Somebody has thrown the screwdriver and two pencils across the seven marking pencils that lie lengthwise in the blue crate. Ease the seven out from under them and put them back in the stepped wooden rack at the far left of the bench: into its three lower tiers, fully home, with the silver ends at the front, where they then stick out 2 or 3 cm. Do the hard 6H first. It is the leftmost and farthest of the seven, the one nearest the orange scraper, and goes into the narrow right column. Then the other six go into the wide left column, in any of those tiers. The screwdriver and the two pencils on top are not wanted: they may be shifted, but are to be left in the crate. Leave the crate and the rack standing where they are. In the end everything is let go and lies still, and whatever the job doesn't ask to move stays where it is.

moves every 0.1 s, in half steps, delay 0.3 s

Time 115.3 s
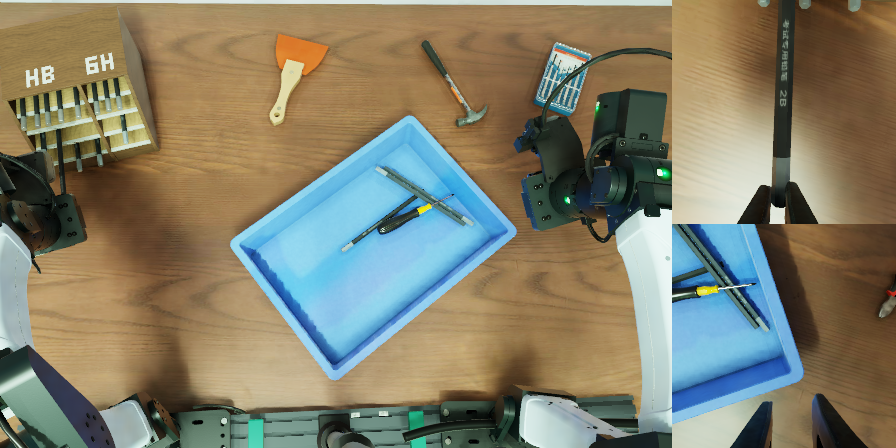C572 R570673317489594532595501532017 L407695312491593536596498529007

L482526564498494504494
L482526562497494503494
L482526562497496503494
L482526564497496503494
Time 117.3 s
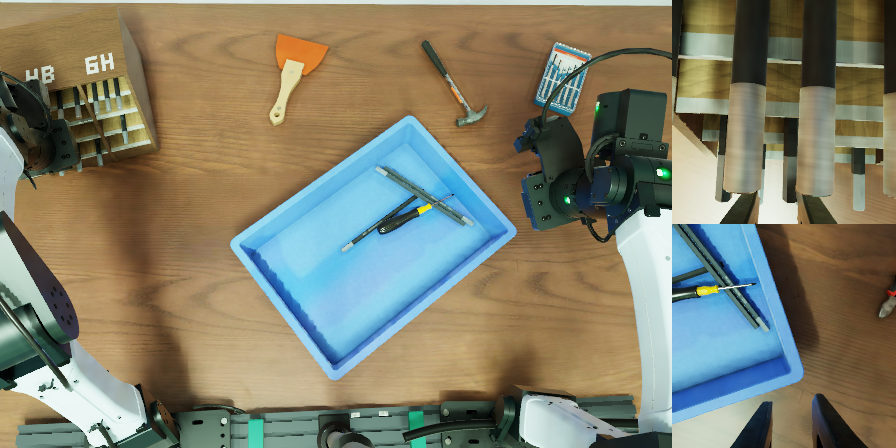C572 R570673317489594532595501532017 L398701341489592538596499529018

L518490451
L527476436
L533458432502504501500
L553460443504514502500
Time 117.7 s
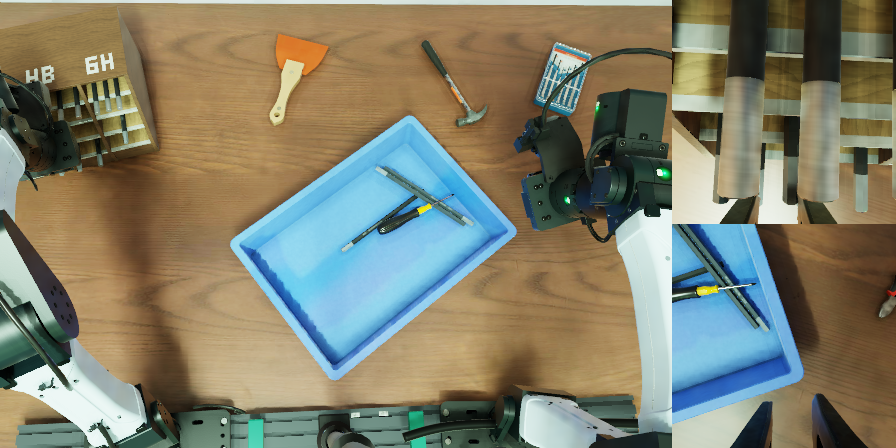C572 R570673317489594532595501532017 L399702339490592537596499529018

L574472454504524502500
L590490462502532501500
L599496466503538499500
L592496472503536497500
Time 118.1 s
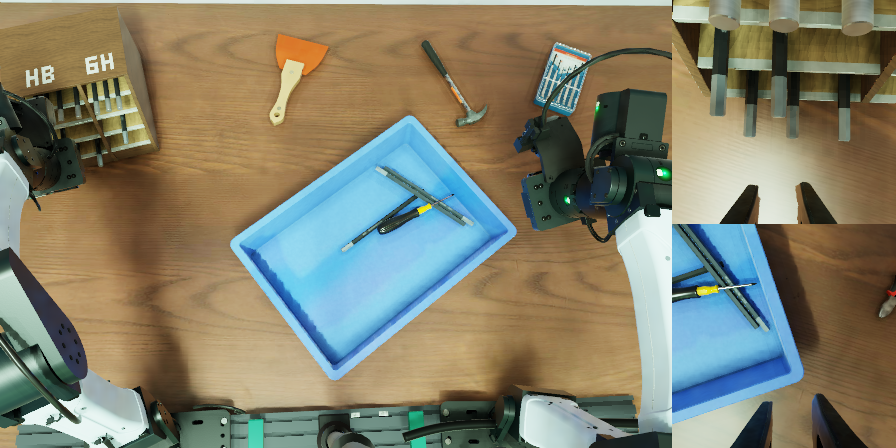C572 R570673317489594532595501532017 L404697331490592538596500527018

L591492474506536496500
L593494474506538496500
L593494474506538496500
L593494474506538496500
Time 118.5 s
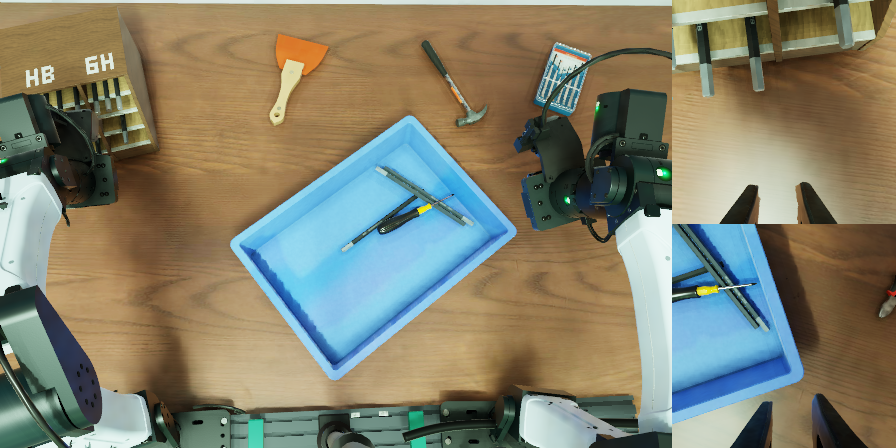C572 R570673317489594532595501532017 L418697327496592538599500510018

L594496473506538496500
L592496472506536496500
L592498472506536496500
L591498469505536494500
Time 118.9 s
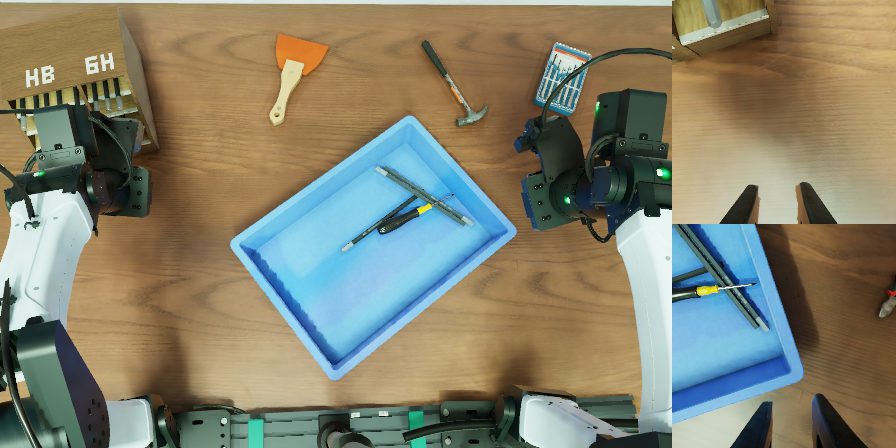C572 R570673317489594532595501532017 L432696325504591540600500491018

L587498469504536495500
L589500468504534495500
L591502469504534495500
L587504467502532495500
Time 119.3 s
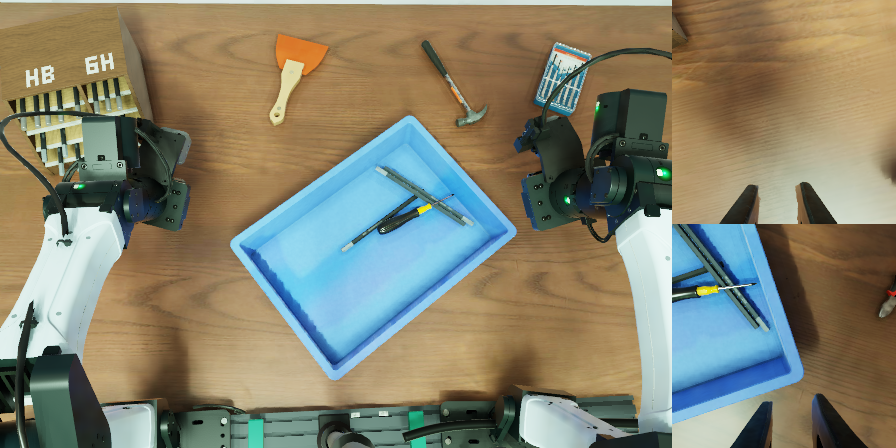C572 R570673317489594532595501532017 L446696322512590541596500472018

L584510466501530494500
L584514466499530493500
L582516465499528493500
L584510470499528493500
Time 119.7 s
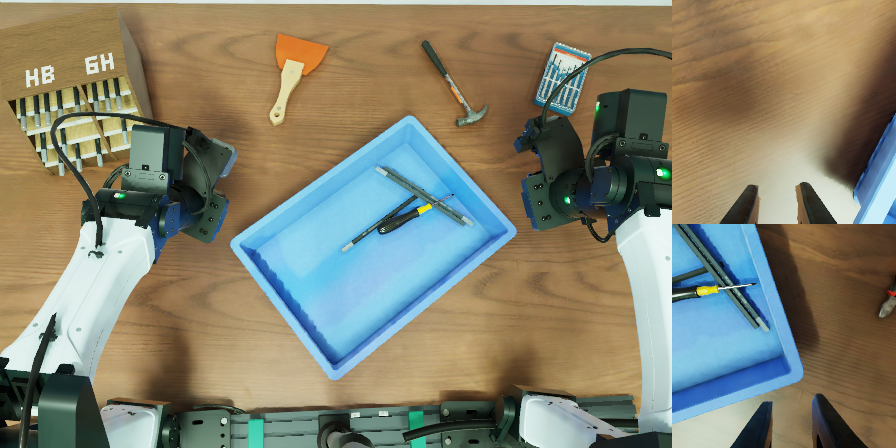C572 R570673317489594532595501532017 L461697319519590540590500456018

L586506471501528494500
L586504476501528494500
L588506476501528494500
L587506478501530494500
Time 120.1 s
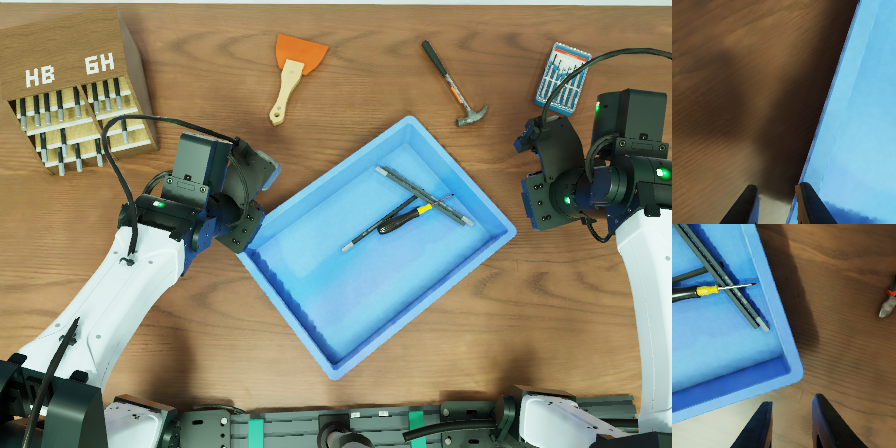C572 R570673317489594532595501532017 L475697317527588538581501441018

L586502480502530495500
L577502485502524495500
L569504490502518495500
L546516486499510497500
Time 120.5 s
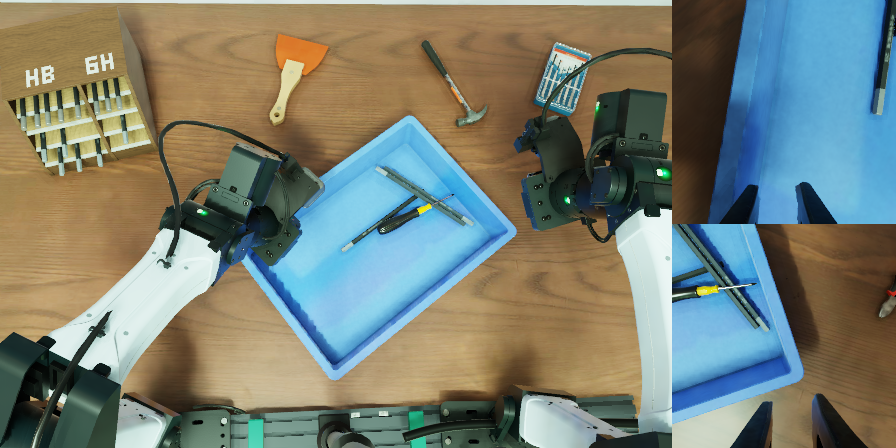C572 R570673317489594532595501532017 L489699313534588534570500429018

L526526481496504500500
L516526483
L511528485
L509532484
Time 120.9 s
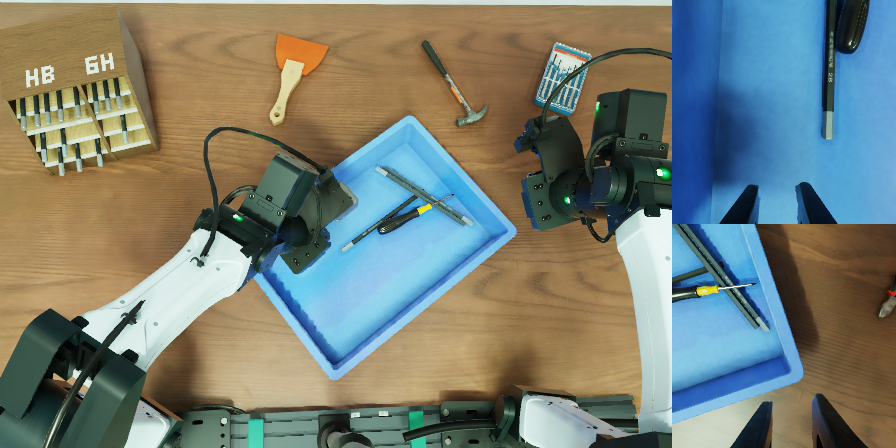C572 R570673317489594532595501532017 L499702311538587531562500422018

L506536481495498502500
L506536481495498502500
L506534483495496502500
L500526485495496502500
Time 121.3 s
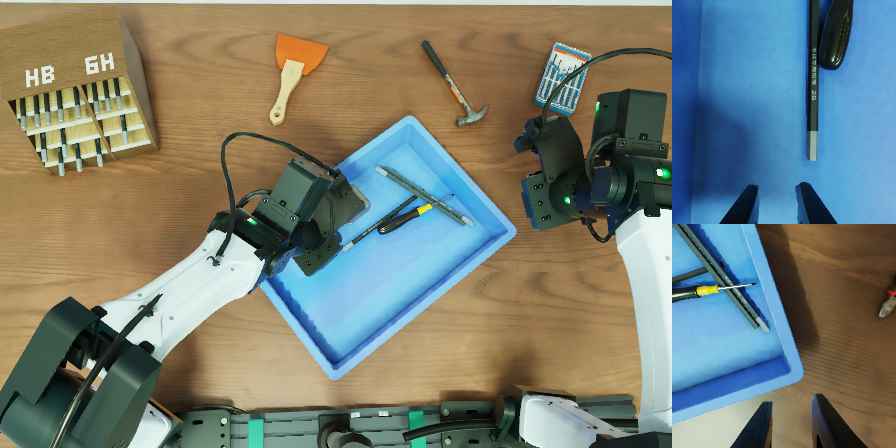C572 R570673317489594532595501532017 L503704311540586531561500421018

L500524485495496502500
L502524486
L505524485
L502526486497498501500
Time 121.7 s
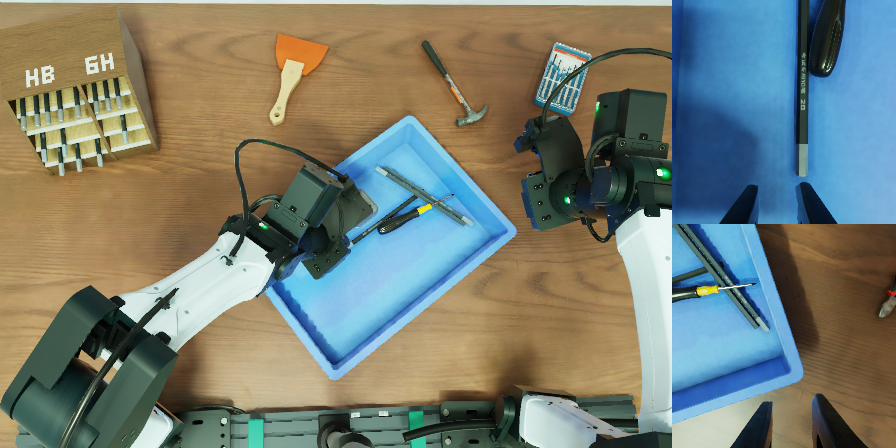C572 R570673317489594531595501532017 L506706310540586531561500421018

L502524490
L499524488497500501500
L494524484494500504500
L491520485494500504500
